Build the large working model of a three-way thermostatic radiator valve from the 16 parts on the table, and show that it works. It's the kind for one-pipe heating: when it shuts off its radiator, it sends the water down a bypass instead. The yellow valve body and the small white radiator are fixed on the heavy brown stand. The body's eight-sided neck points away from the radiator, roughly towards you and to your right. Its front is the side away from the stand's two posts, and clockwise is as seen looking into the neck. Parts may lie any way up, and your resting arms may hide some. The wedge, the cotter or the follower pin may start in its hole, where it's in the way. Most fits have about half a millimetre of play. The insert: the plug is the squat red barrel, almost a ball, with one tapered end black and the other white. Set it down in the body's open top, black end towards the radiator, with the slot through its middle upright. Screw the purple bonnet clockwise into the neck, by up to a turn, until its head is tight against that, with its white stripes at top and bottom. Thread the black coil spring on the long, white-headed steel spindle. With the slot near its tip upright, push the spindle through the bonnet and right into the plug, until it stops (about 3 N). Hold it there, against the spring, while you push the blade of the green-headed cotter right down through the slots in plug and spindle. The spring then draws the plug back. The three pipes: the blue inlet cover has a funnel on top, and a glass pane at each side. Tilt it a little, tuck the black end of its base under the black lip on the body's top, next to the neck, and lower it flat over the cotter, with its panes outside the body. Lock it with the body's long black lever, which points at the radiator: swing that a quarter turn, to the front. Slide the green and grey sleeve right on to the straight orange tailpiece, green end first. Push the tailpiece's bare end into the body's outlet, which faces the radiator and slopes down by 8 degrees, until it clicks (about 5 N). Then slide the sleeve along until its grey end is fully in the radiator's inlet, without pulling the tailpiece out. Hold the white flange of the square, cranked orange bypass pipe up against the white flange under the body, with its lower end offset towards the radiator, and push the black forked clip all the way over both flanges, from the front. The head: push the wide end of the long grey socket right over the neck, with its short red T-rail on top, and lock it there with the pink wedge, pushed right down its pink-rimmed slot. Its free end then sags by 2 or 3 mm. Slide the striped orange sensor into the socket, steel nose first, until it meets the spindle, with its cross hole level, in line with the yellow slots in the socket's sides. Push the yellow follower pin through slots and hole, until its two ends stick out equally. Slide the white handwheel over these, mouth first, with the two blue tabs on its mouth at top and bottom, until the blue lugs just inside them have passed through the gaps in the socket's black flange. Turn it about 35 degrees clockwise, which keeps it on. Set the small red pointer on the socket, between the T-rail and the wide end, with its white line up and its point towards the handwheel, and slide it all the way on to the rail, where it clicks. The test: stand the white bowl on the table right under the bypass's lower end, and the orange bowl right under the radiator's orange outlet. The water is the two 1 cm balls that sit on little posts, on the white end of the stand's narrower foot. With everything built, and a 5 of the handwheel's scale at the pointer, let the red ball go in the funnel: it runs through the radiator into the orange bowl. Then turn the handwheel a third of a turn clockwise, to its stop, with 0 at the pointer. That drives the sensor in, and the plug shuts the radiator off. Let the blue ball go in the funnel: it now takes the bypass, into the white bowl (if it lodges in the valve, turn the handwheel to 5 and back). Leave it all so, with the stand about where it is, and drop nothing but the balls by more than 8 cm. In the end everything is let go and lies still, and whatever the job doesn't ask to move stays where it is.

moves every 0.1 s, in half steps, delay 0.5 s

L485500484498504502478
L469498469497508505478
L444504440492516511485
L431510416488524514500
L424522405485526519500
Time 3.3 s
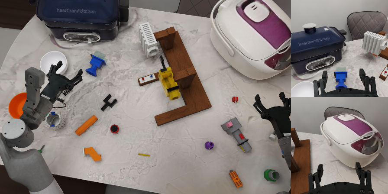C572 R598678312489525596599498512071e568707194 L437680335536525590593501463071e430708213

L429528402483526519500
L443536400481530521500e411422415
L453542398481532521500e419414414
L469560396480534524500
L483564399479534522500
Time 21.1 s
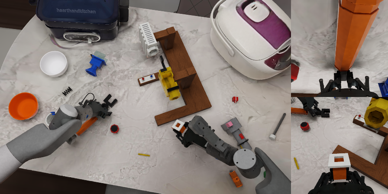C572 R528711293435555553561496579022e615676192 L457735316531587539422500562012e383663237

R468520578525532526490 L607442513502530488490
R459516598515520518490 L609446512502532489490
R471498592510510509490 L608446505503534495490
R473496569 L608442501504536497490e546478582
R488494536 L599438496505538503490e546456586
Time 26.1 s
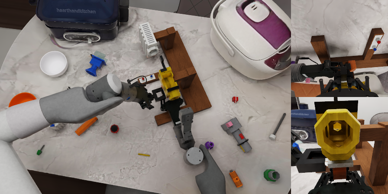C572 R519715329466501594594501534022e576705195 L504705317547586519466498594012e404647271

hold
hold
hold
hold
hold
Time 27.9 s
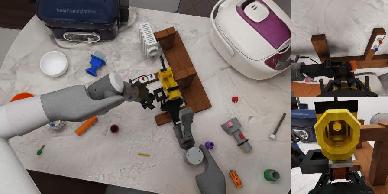C572 R519715329466501594594501534022e576705195 L505705317547586518465500594012e405640273

hold
hold
L509500505
L515500506
L517500507
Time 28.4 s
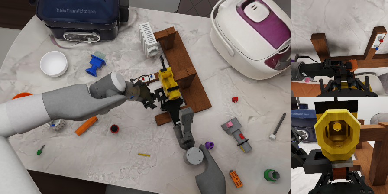C572 R519715329466501594594501534022e576705195 L506705317547587518465500594012e406638274

L517500507e516480510
L511500504e511474506
L507498505
L509498505
L511498504
L509500505
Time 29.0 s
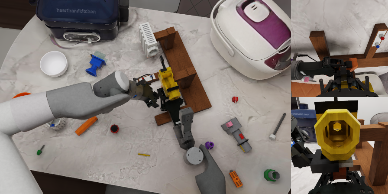C572 R519715329466501594594501534022e576705195 L510705318547586518465500594012e409638275

L509500505e509480505
L509500503e509476505
L507498503
L505498503
L505498503
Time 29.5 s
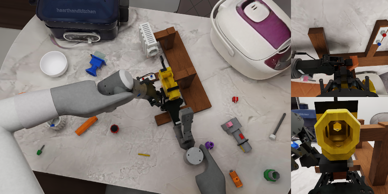C572 R519715329466501594594501534022e576705195 L512705319547587518465500594012e411635277

L504498501
L504498501
L504498501
L504498501
L504498501
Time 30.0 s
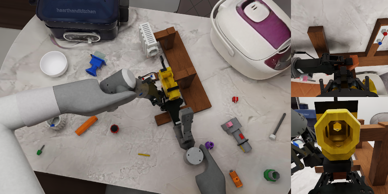C572 R519715329466501594594501534022e576705195 L513705320546587517465500594012e413632277

L504498501
L504498501
L504498501
L504498501
L504498501
L504498501
R500500500498500500514 L504498501502502498514
R500500500498500500509 L504498501502502498508
R500500500500500500507 L502500502502500500506
R493504495
R493504495
R493506497
R495504497
R495504497
R496504499 L491482495
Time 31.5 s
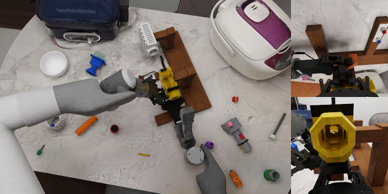C572 R520714329466500594594501534030e576705195 L513705320547586519465499594020e413632277

R498504498 L483464493
L445454499
L413456500
R508500476 L390474510
R515500455 L389492512e431482436
R512494427504490489500 L385500513e437488435
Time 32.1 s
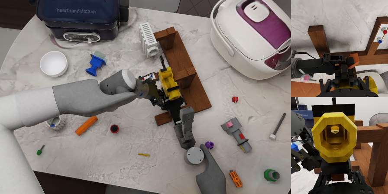C572 R520715329466500594594501534030e577705194 L512702319547587518466499594020e410631275

R506486412509480480500 L385498513
R483478424515466467500 L385500513
R462472443521456458500 L387500513
R449460460523452458500 L385500515
R444456465521452458500e549476539 L385498515
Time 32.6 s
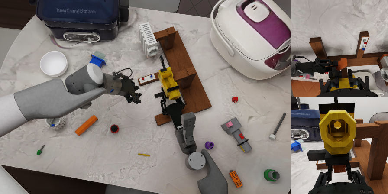C572 R521714321463501593593498537030e581702190 L487697320547586518467499594020e395627263

R432442469515452455517e539480554 L409498513
R426430470511454454517 L435500511
R425420464509452454512 L466500506
R428424457505452455500 L487500504
R421420460513456455500 L496498503
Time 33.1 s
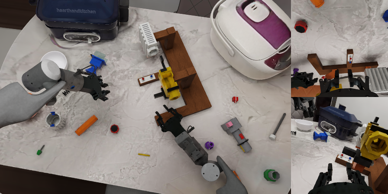C572 R510708305431506573566461565030e597694191 L459697322547587517467499594020e384628249

R411418464521458458500
R413480478520458458500
R424542496517460453500
R454592514515466445500
R473600523517470444500
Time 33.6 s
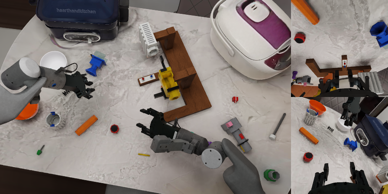C572 R494695296417534543518443580047e602689210 L451697323547586518466499594020e382629244

R506602537521474442500
R526594546523476442500
R520566535532474448500
R500542514537468455500
R483522493541462463500e474446549
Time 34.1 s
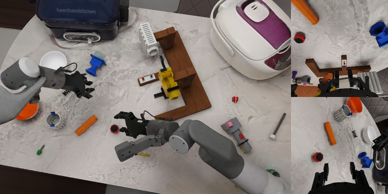C572 R478702293428565523464437569047e593682240 L451697323547586518466499594020e382629244

R477512484541460467500e473442547
R477504482543456467500
R478504477543456467500
R482502477541458467500
R484500474541458467500e459440535
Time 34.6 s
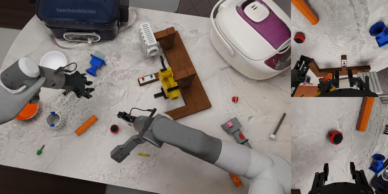C572 R480722300459586531421449534047e583671256 L451697323547586518466499594020e382629244

R486496478543458467500e455432536
R491492481545458466500
R493494483534466474500
R495494485523476482500
R499496494513488492500
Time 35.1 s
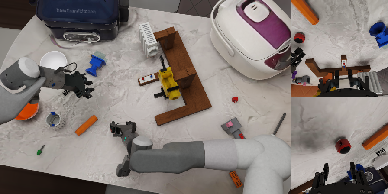C572 R475723296468581549405469490047e576661264 L451697323547586518466499594020e382629244

R497498496504496497500e491484506
Re494488503
hold
hold
hold
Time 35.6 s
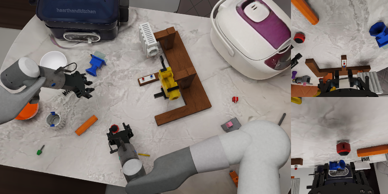C572 R473721292469571563409498458047e567650269 L451697323547586518466499594020e382629244

R492520503
R485536509
R488530504
R490524504
R488524504500500498500
R490526504
